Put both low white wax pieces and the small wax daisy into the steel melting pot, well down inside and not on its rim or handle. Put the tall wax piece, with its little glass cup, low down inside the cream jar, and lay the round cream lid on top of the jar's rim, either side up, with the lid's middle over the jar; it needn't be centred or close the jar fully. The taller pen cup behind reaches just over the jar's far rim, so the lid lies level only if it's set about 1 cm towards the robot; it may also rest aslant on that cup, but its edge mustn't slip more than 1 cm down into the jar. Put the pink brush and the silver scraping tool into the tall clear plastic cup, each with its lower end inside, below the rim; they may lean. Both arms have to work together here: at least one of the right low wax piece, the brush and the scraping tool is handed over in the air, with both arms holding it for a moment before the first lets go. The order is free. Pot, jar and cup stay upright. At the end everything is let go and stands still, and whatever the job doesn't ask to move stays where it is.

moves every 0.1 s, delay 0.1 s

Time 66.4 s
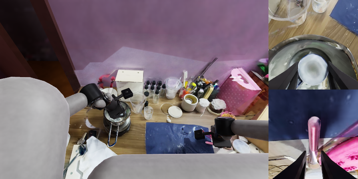C546 R606672316534594492522500597022e610558272 L482644346538590521548500412045e419570270

R497503503 L503506499
R497504503 L503503499
R497504503 L503502499
R500500500500500500500 L500500500
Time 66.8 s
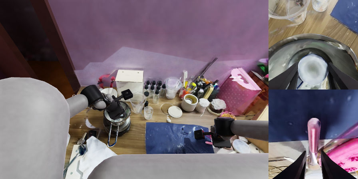C546 R606672316534594492523500597022e610558272 L483645346538590521548501412045e420570270

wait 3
R499500501500500500478 L500500499500500500514
R499500501500500500477 L500500500500500500509
R499500501500500501485 L501500500500500500508
R499501501500500501485
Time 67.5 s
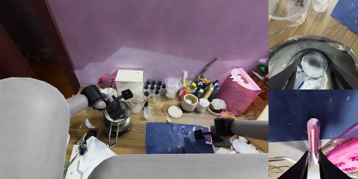C546 R606672316534594492522500597016e610559272 L483645346538590522548501412052e420570270

R500501500500500500485
hold
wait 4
R500495500 L498485499
R500489500 L498470500
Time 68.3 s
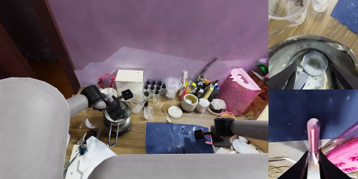C546 R606672316534594492522500597016e610558272 L483645346539590521548500412052e419569270

R500485500 L498460501
R501489499 L494471506
R495476504501501501490 L478475503503496497500
R486463507502502503490 L462474500504494492500
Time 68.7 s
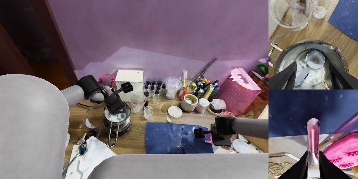C546 R604668316533594492522500598016e611555272 L482632346541588523549500413052e415562268

R476466516503503506490 L451480501506493493500
R475478520504504506490 L455491498505494495500
R471486518504504507490 L462496495503494493500
R476492510502502505490 L475496497502496496500
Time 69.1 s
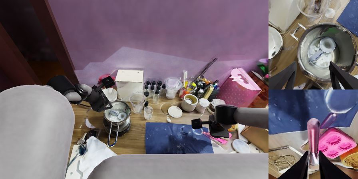C546 R596657323526596495527498596016e612551272 L466626347549581534557500418052e408551260

R474491513503502506490 L472495501503496497500
R472489515503503506490 L468492502505496495500
R466487520504503507490 L457492502505494495500
R474492512503502506490 L470495500502496497500
